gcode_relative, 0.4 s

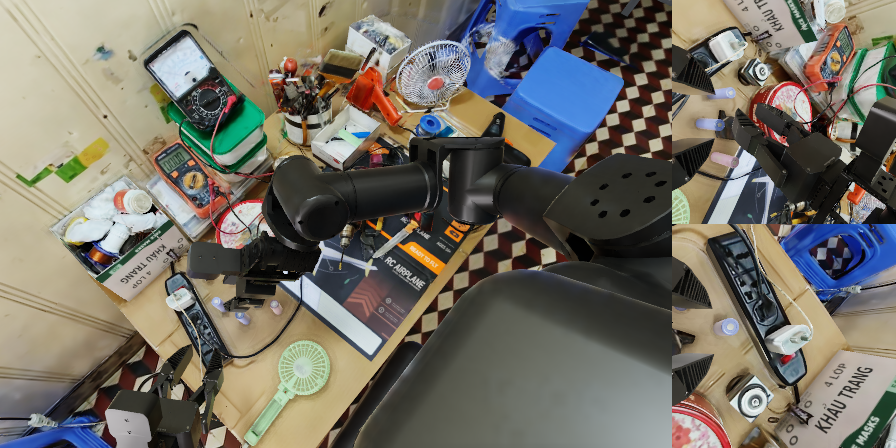R 429 5 95, 38 39 -84, 69 -72 -2, 37. L 367 112 178, 41 -70 -58, -87 -50 0, 38. Camera 160 28 856, 24 -31 -92, -80 -60 0

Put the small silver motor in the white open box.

T1 G91 G1 X49.1 Y-4.2 Z-3.7 A-7.6 B8.2 C-2.3 S44.0
T2 G91 G1 X0.0 Y0.0 Z0.0 A0.0 B0.0 C0.0 S38.0
